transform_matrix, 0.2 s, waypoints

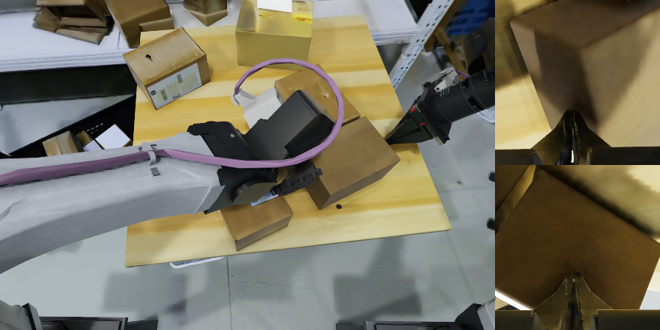R 344 -255 71, 6 54 -84, -63 -63 -45, 0. L 271 -101 77, 50 -41 -76, 19 -81 56, 0. Camera 57 -1 548, 44 1 -90, 1 -100 0
right matrix: 0.773 -0.632 0.056 0.344 -0.556 -0.632 0.540 -0.255 -0.306 -0.449 -0.840 0.071; gripper: 0.000
left matrix: 0.844 0.190 0.502 0.271 0.424 -0.809 -0.406 -0.101 0.330 0.556 -0.763 0.077; gripper: 0.000

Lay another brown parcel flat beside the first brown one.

right matrix: 0.776 -0.630 0.034 0.353 -0.517 -0.604 0.606 -0.234 -0.362 -0.488 -0.795 0.070
left matrix: 0.841 0.197 0.504 0.284 0.444 -0.783 -0.434 -0.107 0.310 0.589 -0.746 0.069
